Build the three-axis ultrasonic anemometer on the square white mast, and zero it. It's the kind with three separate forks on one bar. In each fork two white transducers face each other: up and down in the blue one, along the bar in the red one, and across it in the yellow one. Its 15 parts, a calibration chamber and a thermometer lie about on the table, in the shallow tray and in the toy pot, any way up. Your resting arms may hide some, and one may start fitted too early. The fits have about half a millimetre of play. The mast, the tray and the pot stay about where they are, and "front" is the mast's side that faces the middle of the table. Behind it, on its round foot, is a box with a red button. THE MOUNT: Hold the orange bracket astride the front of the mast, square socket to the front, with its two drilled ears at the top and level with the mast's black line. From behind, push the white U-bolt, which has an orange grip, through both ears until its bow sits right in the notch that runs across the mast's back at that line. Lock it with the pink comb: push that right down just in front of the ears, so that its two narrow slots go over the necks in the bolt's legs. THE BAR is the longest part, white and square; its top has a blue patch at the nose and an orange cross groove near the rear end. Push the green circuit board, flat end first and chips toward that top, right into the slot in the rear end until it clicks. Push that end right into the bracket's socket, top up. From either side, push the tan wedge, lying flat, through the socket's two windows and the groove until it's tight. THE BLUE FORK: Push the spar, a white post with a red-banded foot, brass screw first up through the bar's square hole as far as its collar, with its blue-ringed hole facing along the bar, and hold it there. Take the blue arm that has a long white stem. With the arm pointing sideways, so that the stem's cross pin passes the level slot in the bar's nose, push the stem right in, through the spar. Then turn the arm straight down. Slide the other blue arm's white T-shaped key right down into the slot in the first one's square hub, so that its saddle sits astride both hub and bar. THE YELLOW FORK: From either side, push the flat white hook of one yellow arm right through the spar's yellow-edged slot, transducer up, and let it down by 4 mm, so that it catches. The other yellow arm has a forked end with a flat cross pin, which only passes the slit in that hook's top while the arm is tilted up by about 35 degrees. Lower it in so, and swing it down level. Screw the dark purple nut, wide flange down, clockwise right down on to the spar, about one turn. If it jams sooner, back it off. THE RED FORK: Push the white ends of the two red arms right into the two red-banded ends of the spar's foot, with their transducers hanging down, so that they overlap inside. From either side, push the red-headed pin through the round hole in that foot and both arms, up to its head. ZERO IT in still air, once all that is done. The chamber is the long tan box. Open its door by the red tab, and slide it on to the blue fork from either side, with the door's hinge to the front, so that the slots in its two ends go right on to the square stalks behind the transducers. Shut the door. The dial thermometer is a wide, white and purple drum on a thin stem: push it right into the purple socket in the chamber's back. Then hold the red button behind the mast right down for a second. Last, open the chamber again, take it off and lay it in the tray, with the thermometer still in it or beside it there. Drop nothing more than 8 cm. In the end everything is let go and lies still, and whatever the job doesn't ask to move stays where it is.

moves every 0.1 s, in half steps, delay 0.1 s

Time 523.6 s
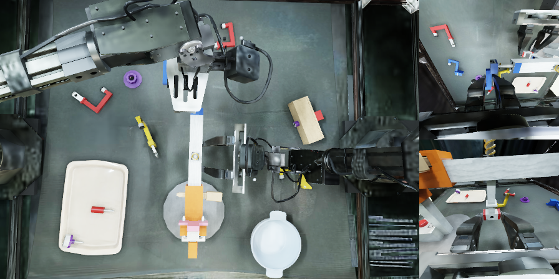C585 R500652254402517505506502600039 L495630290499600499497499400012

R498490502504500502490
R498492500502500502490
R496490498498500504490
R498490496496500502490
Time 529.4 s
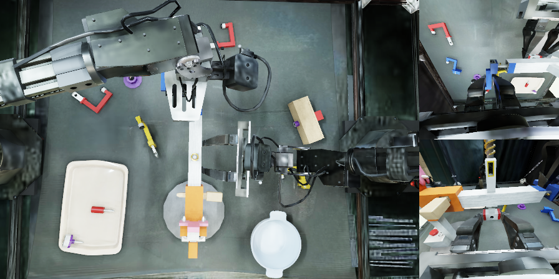C585 R500641254402517506506502600039 L494630286498600501498501400013

L506502460496504500490
L504500468
L504500468
L504500468
L504502470
L504500468
L504500468
L504500468496506500490
L504500468
L506500470
L506500470
L506500470
L506500470
L506500470
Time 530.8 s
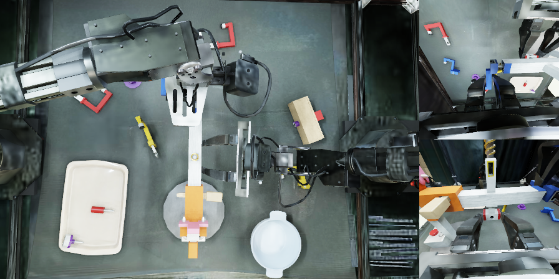C585 R500641254402517506506502600039 L494630284498600500498500400013

L506502472
L506502474
L505502476
L505502476
L505502476
L505500476
L507500476
L505500476
L505500476
L505500476
L505500476
L505502478
L505502476
L505502478
L505500478
L505500480
L505500480
L505500480
L505502480
L503500482
L505502480
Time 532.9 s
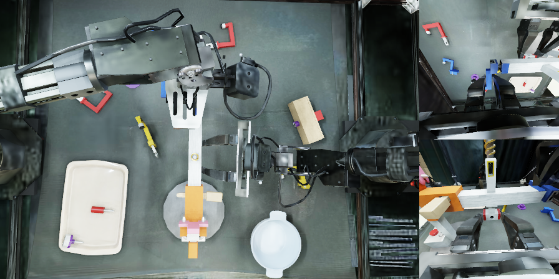C585 R500641254402517506506502600039 L494630283497600500497500400012

L503500482
L505502480
L503502482
L505500482
L505500480
L505500476496504498490
L507500476498506498490
L506498474500506498490
L504498474500502498490
L502498474
L499500482498498498490
L499502486496496498490
L501502486494498498490
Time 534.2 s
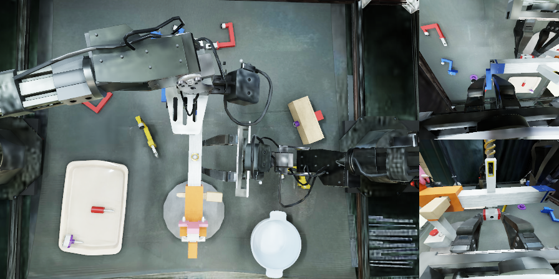C585 R500640254402516506506502600039 L494630281498600500497500400013

L501502486492500500490
L503504488492502500490
L505502488494506500490
L507502488498508500490
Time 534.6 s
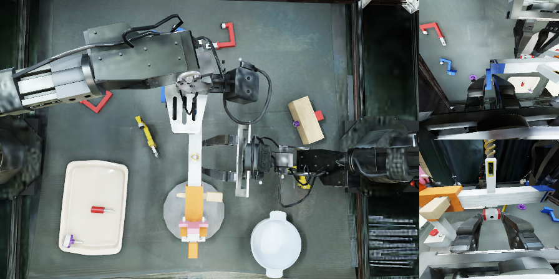C585 R500640254402516506506502600039 L494630281498600499497499400012

L507502490500508500490
L505502488500504500490
L505502488498502500490
L505502488
L505502488
L505502488
L503502488
L505502488
L505502488
L505502488
L505502488
L505502488
L505502488
L505502488
L503500490
L503502490
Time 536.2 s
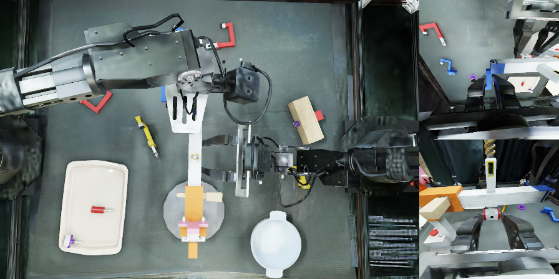C585 R500640254402516506506502600039 L494630281497600499497499400012

L503502490
L503500490
L503502490
L503500490
L503502490
L503502490
L503500490
L503500490
L503500490
L503500490
L503500488
L503500490
L503502490
L503500490
L503500490
L503500488
L503500490
L503500490
R498500502 L503502490
R498498502500502500520 L503500490
R498498502500502500520 L503500490
R500498502500500500517 L503500488
R502506500 L503500490
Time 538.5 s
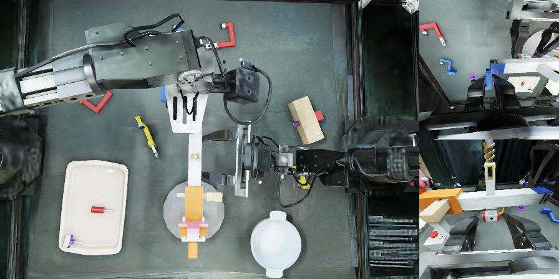C585 R499639254401516506507502600056 L494630281497600499497499400012

R502506500 L503500488
R502508500 L503500490
R502508500 L503500490
R502510500 L503502490
R502508500 L503500490
R502508500 L503500490
R502508502 L503500490
R502508500 L503500490
R502508500 L503500490
R502508502 L503500490
R502508500 L503500490
R502508500 L503500490
R502508500 L503500490
R502508500 L503500490
R502508500 L503500490
R502508500 L503500490
R512506499 L502504492499500486490
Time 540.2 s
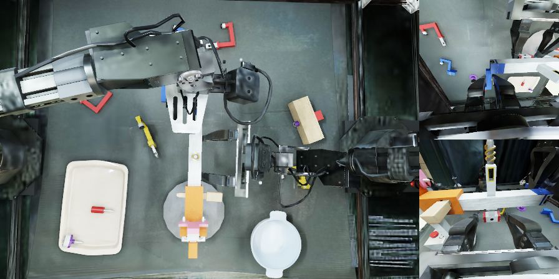C585 R499639254401515506506502600057 L494630281497600499497498400012

R522504499 L502506492500500472490
R532506498 L502502492500500462490
R536508498 L504500492498502458490
R536508498 L503502490498502458490
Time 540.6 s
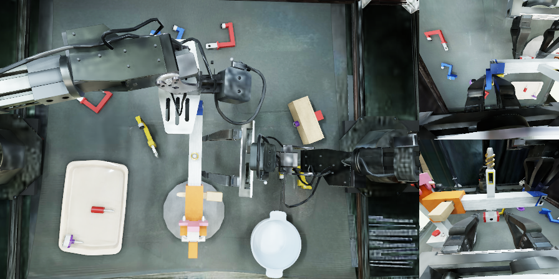C585 R502638254401515506507502600057 L495632281512599499497500400013

R536506496 L503500490498500458490
R538508496 L504500492498500458490
R538508494 L501500490498502460490
R526510494 L503502490498502460490
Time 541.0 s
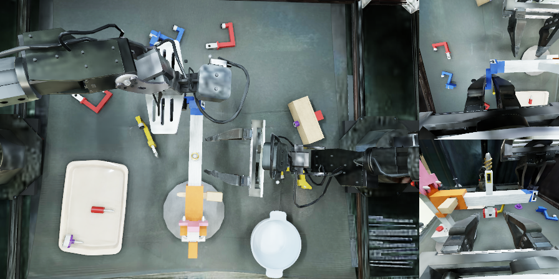C585 R506637254401515507507502600057 L496634281535594498497500400013

R516512495 L503500490498502460490
R512514495 L504500492498502460490
R510516495 L503500490498500460490
R510514495 L502502492498500464490
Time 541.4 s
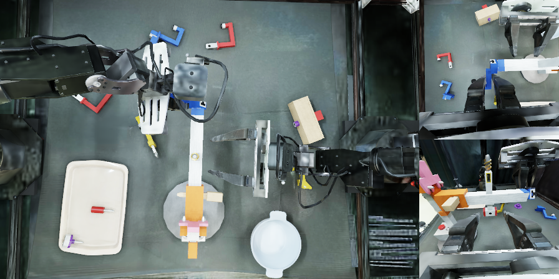C585 R508637254401514507507502600057 L498635281557582497495500400013

R510514495 L500500492496500468490
R510514495 L499500490496500474490
R508514496 L499500490497500478490
R508516496 L497500490497500482490
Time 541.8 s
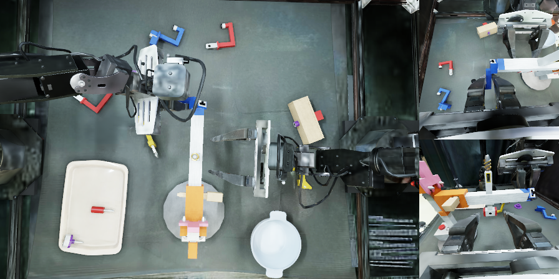C585 R508637254401514506507502600057 L499635281571570496495500400013

R506512496 L497502490497500484490
R506512498 L495500488497500486490
R506512498 L495500490497500488490
R506512498 L495500490497500488490
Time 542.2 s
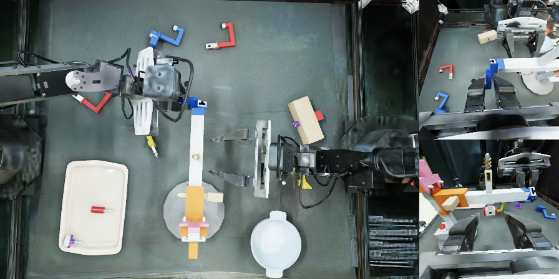C585 R508637254401515506507502600057 L500635281578563497495500400012

R506512498 L495500490497500488490
R506512498 L495500490497500488490
R506512498 L496502492497502488490
R506512498 L496502492497502488490
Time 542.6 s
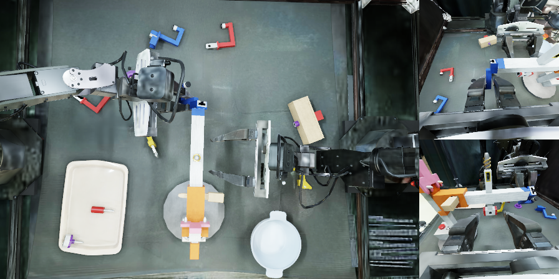C585 R508637254401515506507502600057 L500635281583556497496501400012

R504512498 L495504490495502488490
R504508498 L495504490495502488490
R502506498 L497504490495504488490
R502504500 L499506490495504484490
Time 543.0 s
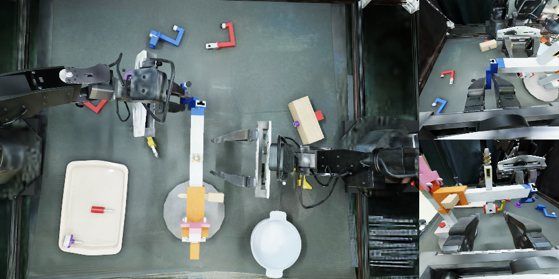C585 R509638253401516506507502600057 L500635281587549498496502400012

R502506500 L499508488495504482490
R500504500 L501508488495504480490
L501506490495504476490
R500504500 L503506490494504470490
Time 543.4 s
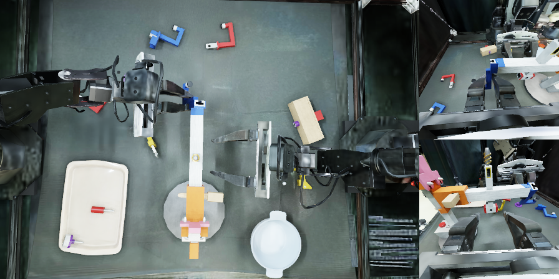C585 R509638253401516506506502600057 L501635281592540498496502400012

L505506490494504466490
L505504490494504464490
R500504500 L504504492496504464490
L503502490496504464490
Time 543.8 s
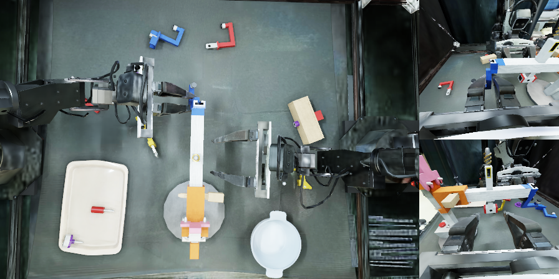C585 R509638253401516506506502600057 L503635281598521497497501400012

L504500492498504462490
R500504500 L498502492499506476490
R502504500 L494502492497506488490
L492504492
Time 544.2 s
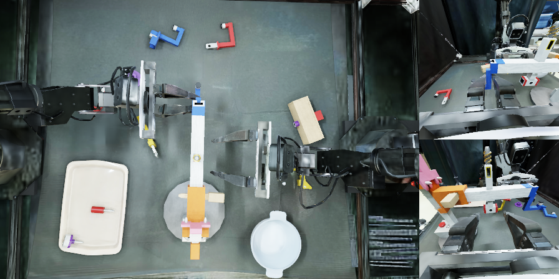C585 R509638253401516506506502600057 L504635281600503497497501400012

L491504490
L492504492
L492506492
L492504494
L492504492
L491504490
L491504490
L494502492
L494504492
L492504492
L491504490
L496502496500502500490
L500500500
L500500500500500500490
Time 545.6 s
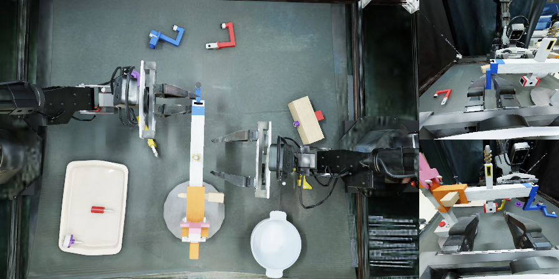C585 R509638253402516506506502600057 L505635281600502497497500400012

L500500500500502500517
L498500498502502500517
L498500498502504500513
L493502510
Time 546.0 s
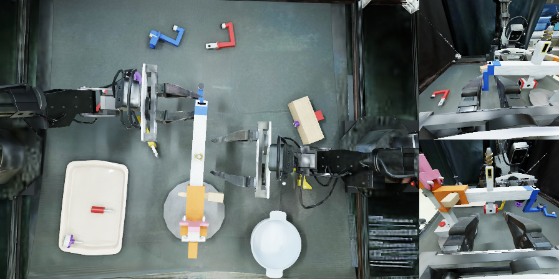C585 R509638253402516506506502600057 L505635279600502497497499400027

L493502512
L493502512
L493502512
L493502512
L493502512
L493502512
L493502512
L493500512
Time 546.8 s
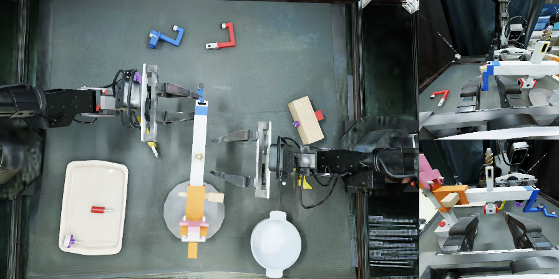C585 R509638253402516506506502600057 L505635279600502496496500400028

L493500512
L493500512
L493500512
L493500512
L495500512
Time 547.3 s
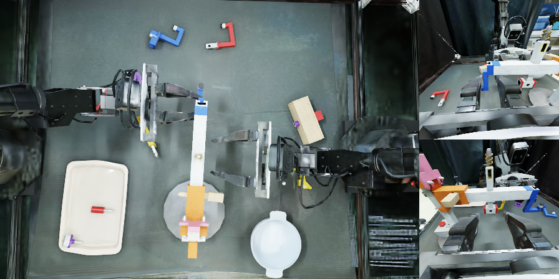C585 R509638253402516506506502600057 L505635279600502495495500400028

L495502512
L497500510
L497500510
L497502510
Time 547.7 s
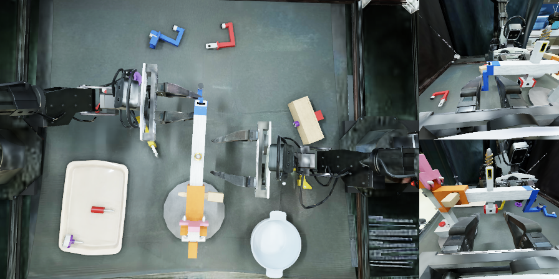C585 R509638253402516506506502600057 L505635279600502495495501400028

L497502510
L497502510
L497502510
L497502510
L498500508
L496502506
L498504504
L498500504
L498502504
L498500506
L498504504
L498502504
L498500504
L498502504
L498500504
L498500504
L498500504
L478502503
L458500504
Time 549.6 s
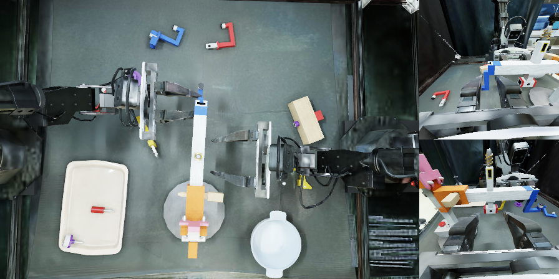C585 R509638253402516506506502600057 L505635280600502495495501400028

L442490497500500500508
L433482488500504500508
L446468461498518498505
L458458438496530498500
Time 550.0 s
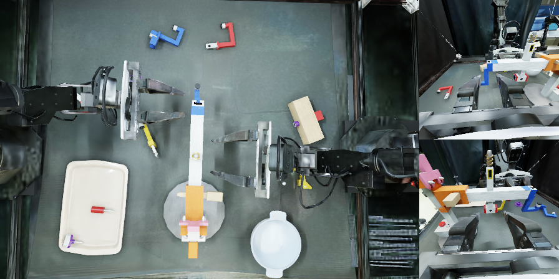C585 R509638253402516506506502600057 L495633279600501494494500400035

L476460425496540500500
L486468425498544504500
L490480434500544508500
L495482440503544510500
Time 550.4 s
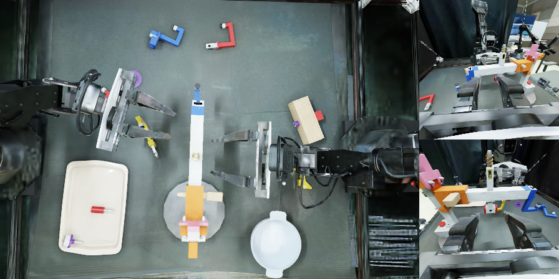C585 R509638253402516506506502600057 L491626267596502471471496405036

L493494452503542516500
L494500458505542518500
L490510471507538522500
L489518477509536523500
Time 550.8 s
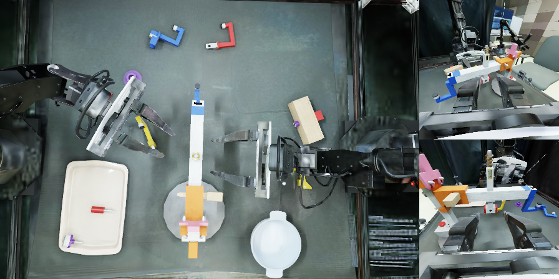C585 R509638253402516506506502600057 L489625257584510447447491415036

L487530487510532527500
L486538497512530531500
L487544511514526535500
L485546521516522537500
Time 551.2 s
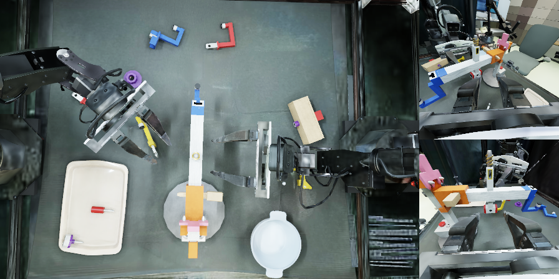C585 R509638253402516506506502600057 L486629254568527432433485427036

L486550533520518537500
L486550541522516537500
L487550553524512537500
L490550561524508537500
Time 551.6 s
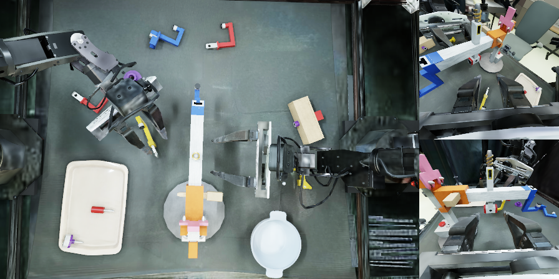C585 R509638253402516506506502600057 L482637259551549429430476433036

L490548571528504534500
L490548577530502534500
L499532554521500521500
L501528558519498519500
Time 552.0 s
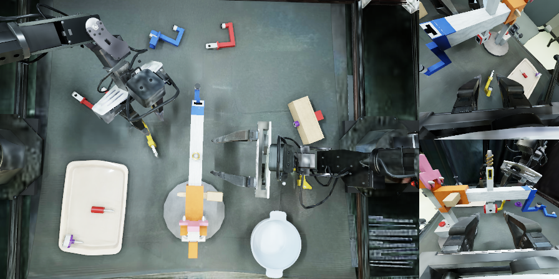C585 R509638253402516506506502600057 L479645270536569437434472431036

L502528568523496521500
L502522560521496517500
L502522564521494517500
L504524574525492519500
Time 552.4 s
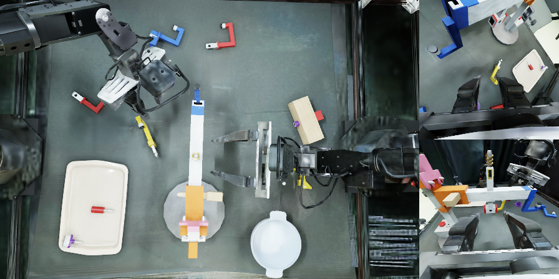C585 R509638253402516506506502600057 L478649280528580446439472426036

L506522568523494515500
L506520572523492515500
L509518580525490517500
L508514574523492513500
